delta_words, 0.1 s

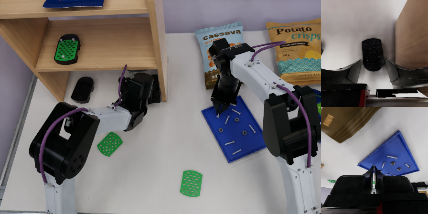R 135 824 408, 0 100 0, 92 0 -40, 3. L -133 833 503, -5 52 85, 100 1 6, 79. Camera 852, -7 88 46, 100 8 0

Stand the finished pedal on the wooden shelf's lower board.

R up 3 near 2 cw 15 close 3 L away 1 tipaway 0 close 1
